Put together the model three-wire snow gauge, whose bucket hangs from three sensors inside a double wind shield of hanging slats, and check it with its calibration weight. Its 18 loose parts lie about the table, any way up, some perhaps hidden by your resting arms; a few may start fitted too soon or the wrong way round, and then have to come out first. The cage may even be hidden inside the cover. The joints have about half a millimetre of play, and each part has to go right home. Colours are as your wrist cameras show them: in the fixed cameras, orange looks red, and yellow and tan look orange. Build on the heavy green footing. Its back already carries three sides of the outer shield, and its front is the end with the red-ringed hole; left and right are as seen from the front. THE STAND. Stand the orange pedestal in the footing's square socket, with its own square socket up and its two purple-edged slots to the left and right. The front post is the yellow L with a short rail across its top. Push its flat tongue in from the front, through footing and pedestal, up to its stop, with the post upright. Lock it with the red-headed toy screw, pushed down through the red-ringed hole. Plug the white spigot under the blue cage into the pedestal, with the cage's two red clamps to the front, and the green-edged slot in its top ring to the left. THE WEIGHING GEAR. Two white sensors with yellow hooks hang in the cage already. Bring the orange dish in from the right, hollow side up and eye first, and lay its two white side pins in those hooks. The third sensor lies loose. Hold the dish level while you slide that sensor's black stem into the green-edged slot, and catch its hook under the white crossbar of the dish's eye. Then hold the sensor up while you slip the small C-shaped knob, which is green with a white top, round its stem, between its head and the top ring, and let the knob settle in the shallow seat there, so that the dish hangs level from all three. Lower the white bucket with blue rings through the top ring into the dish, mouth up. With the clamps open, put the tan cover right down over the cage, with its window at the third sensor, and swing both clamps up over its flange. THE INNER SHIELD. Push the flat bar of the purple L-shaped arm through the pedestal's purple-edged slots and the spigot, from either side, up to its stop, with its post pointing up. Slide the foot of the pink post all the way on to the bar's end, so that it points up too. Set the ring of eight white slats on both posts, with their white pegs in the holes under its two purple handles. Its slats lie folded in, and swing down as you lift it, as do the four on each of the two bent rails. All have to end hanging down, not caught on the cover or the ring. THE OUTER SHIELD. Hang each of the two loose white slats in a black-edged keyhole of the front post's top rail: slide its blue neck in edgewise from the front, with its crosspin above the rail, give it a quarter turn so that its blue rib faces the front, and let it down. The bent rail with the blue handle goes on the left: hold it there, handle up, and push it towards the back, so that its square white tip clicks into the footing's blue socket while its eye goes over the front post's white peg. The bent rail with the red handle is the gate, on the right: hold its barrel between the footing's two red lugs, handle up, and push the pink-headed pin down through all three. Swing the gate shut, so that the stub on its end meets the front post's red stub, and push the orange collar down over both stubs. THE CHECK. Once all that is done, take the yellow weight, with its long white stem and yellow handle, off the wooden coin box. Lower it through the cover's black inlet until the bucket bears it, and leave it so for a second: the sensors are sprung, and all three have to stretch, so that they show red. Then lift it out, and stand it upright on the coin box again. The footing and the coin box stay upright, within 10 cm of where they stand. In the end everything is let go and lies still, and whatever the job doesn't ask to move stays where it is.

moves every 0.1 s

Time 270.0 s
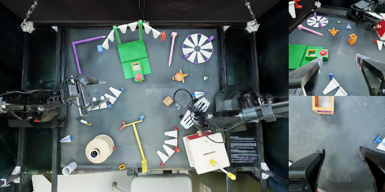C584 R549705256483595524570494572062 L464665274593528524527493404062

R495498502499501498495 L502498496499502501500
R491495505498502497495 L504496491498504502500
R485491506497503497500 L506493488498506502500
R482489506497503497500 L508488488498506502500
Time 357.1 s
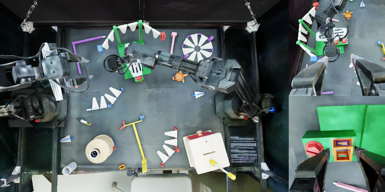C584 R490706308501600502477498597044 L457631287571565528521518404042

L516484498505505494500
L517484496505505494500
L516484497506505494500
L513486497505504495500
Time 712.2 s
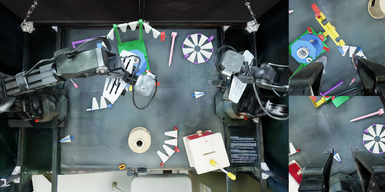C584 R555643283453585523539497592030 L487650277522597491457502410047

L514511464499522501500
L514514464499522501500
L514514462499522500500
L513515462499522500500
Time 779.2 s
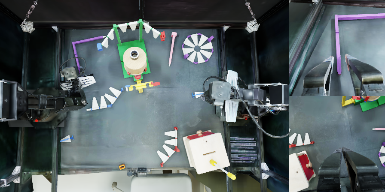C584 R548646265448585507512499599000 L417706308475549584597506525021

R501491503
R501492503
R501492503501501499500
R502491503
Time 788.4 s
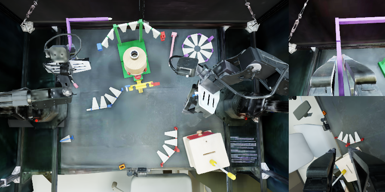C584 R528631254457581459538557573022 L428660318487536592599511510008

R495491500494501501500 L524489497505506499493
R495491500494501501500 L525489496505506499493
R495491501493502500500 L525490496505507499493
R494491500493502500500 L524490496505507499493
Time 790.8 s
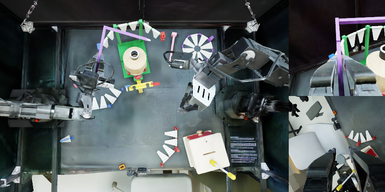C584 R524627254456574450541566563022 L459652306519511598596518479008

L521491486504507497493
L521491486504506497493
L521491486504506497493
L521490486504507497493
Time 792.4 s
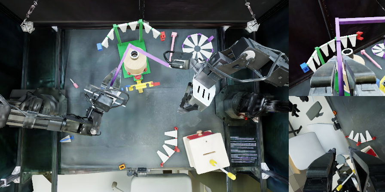C584 R524627254456574450541566563022 L477649291541497591589522460008

L517493481503506497493
L517492481503506496493
L516491481503506496493
L516491481502507496493
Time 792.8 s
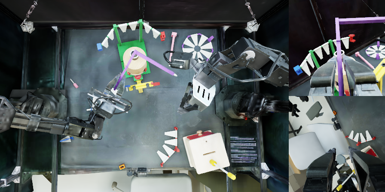C584 R524627254456574450541566563022 L480649286546494589587523457008

L516492481502507497493
L515492482502506497493
L515493481502506497493
L515492480502507496493
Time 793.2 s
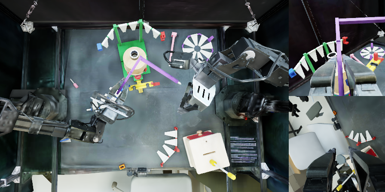C584 R524627254456574450541566563022 L484649282550491586585524453008

L514492479503507496493
L514492479503507496493
L514492479502506497493
L513492479502506496493
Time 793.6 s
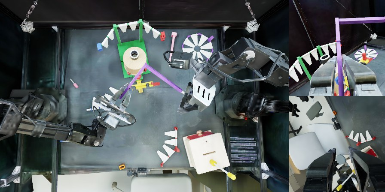C584 R524627254456574450541566563022 L487649277556488582582524448008

L513492479502506497493
L512492480502506497493
L512492480502506496493
L512493479502506496493
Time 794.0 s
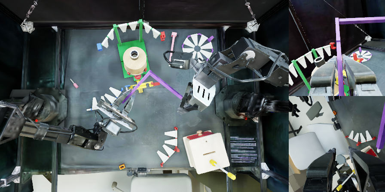C584 R524627254456574450541566563022 L490649271560485578579526444008

L511493478502507496493
L511492478501507496493
L511492478501506497493
L511493478501506497493
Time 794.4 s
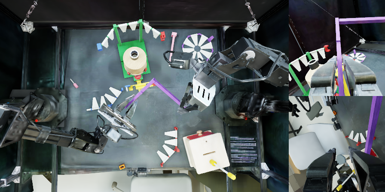C584 R524627254456574450541566563022 L493649266564483575576526441008

L510493478502507497493
L510493478502507496493
L509493480501506496493
L508493481501505496493
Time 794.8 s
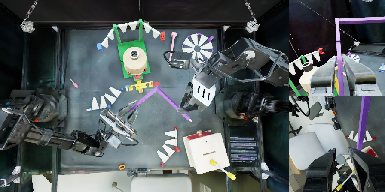C584 R524627254456574450541566563022 L495649261568480570573528437008

L507492482501505497493
L507493483500505497493
L507492484500504497493
L506492485500504497493
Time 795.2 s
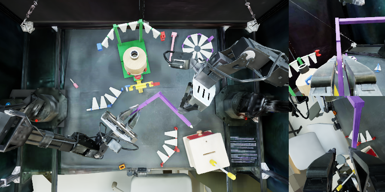C584 R524627254456574450541566563022 L496649257571479567570528435008

L506493486500504497493
L505492486500504496493
L505492487500504496493
L505492487500503497493
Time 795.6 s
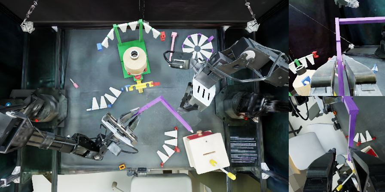C584 R524627254456574450541566563022 L497649254573477565569529433008

L505492488499503497493
L504492489499503497493
L504492489500503497493
L505493489500503497493
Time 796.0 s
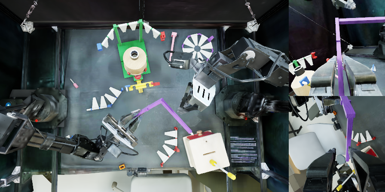C584 R524627254456574450541566563022 L498649252574477564568529432008

L505492489500503497493
L504492489499503497493
L504492489499503497493
L505492488499503497493
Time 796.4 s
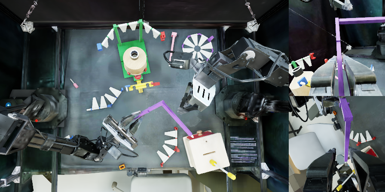C584 R524627254456574450541566563022 L498649251574476562567529432008

L505492488499503497493
L504492489499503497493
L504492490499503497493
L503493492499502497493
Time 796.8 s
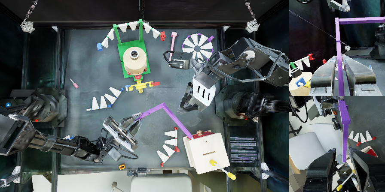C584 R524627254456574450541566563022 L499649250575476561566530431008

L503493493499502497493
L503492493499502497493
L503492494499502497493
L502494495
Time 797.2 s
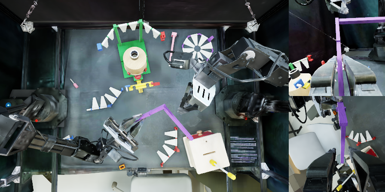C584 R524627254456574450541566563022 L499648248576475560566528430008

L501496497
L501497498
hold
hold
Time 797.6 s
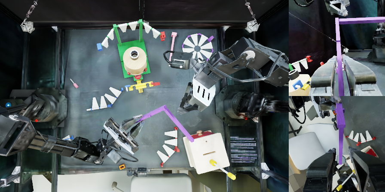C584 R524627254456574450541566563022 L500648248576474560565527429008

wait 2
R498504498
R496507496
R495510494
R495513492
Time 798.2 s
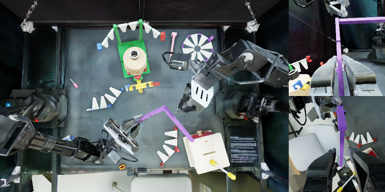C584 R522627253454574450540567563022 L500648248576474560565527429008

R496513493
R496513494
R496512495
R497511496
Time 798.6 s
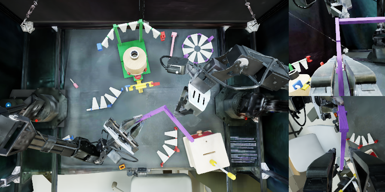C584 R521629252454574451539567563022 L500648248576474560565527429008

R498511496499500498500
R497512497
R497511496
R497511496
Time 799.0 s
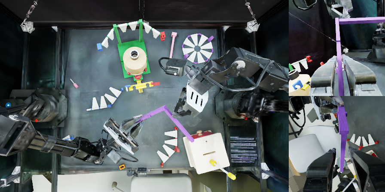C584 R520631251453573451540567563022 L500648248576474560565527429008

R498511496
R498511496
R498510497
R498510496
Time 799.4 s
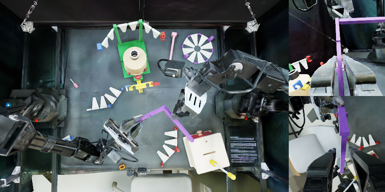C584 R520632250453573450540567562022 L500648248576474560565527429008

R498511496
R498511496
R498511497
R498511497
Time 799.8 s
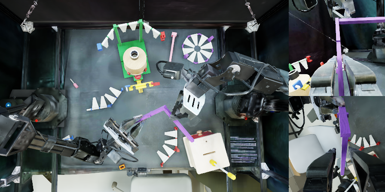C584 R519633249453573450539567562022 L500648248576474560565527429008

R498512497
R498511496
R499510498
R499509498
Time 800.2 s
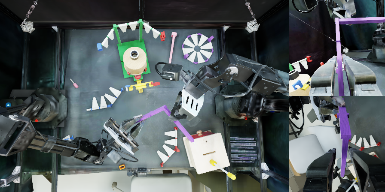C584 R518633248453573450540567562022 L500648248576474560565527429008

R500509499
R500508499
R500508499
R500507499
R500506499
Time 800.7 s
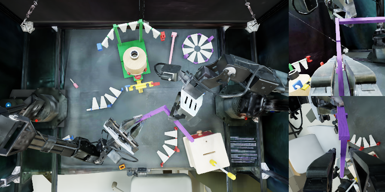C584 R518635248455574450540567562022 L500648248576474560565527429008

R500504499
R500502500
hold
hold
hold
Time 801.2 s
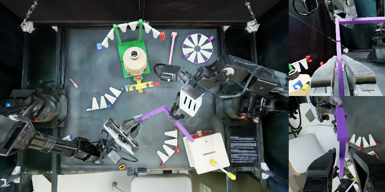C584 R518636248455574450541567562022 L500648248576474560565527429008

R500500500500500500478
R500500500500500500478
R500500500500500500491
R500500500500500500492
R500500500500500500492
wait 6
L500500500500500500515
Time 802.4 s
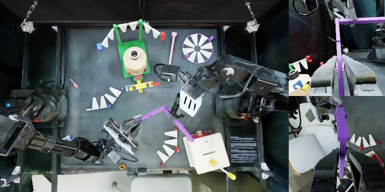C584 R518636248455574450541567562009 L500648248576474560565527429009

L499500500500500500515
L500500500500500500511
hold
hold
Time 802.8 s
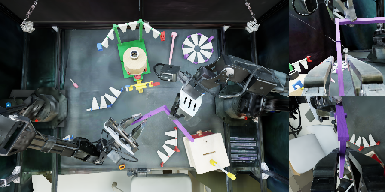C584 R518636248455574450541567562009 L500648248576474560565527429021

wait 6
L495501496
L490503493
L487504491
L485506490
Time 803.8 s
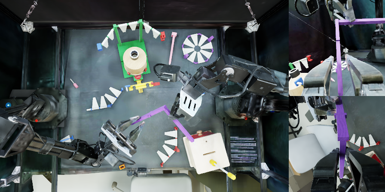C584 R518636248455574450541567562009 L497648245575474560566527429021

L484507492
L490506490499503501500
L496505486498505501500
L500504485497507501500
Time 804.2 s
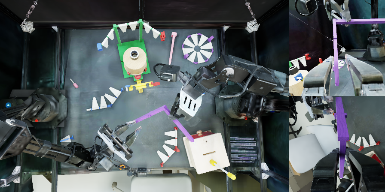C584 R518636248455574450541567562009 L495648241577474558564525427021

L500504487497506501500
L505501490498507501500
L509499492498508500500
L512498492497508500500
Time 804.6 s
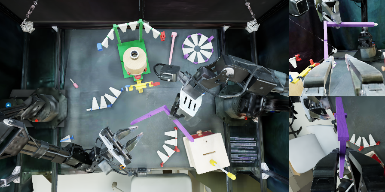C584 R518636248455574450541567562009 L496648236582476552557522421021

L514498494497508501500
L515497495497508501500
L512496497498505500500
L511495496498505500500
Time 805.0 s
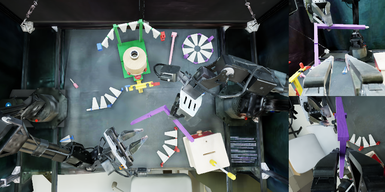C584 R518636248455574450541567562009 L501648234587479544548520415021

L512494494497507500500
L514493494497508500500
L514492494498508500500
L515492494498508500500
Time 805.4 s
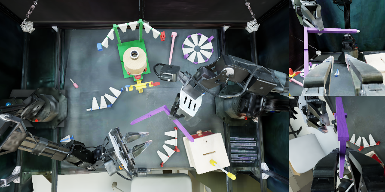C584 R518636248455574450541567562010 L505646230591480536539517410021

L511493496498505500500
R502502500498502498492 L510493495498506500500
R504504501496503496492 L511492494498507500500
R505504502495504495492 L513491493498508500500
